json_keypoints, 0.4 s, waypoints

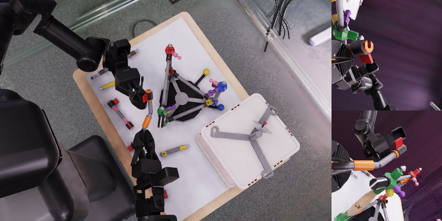R 286 -26 205, 39 89 -24, 64 -45 -62, 13. L 332 47 253, -3 -95 30, -95 12 29, 0. Camera 270 -193 1102, 13 21 -97, 85 -53 0
{"right": {"points": [239.1, -133.3, 233.5, 275.2, -19.1, 215.3, 296.4, -33.8, 194.8]}, "left": {"points": [335.8, 161.7, 217.0, 323.0, 48.6, 256.3, 342.0, 46.2, 250.6]}}

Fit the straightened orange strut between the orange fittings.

{"right": {"points": [238.5, -133.2, 233.6, 278.5, -22.0, 210.7, 291.4, -30.9, 198.3]}, "left": {"points": [366.4, 160.0, 213.2, 342.1, 51.7, 259.9, 358.7, 45.8, 250.5]}}
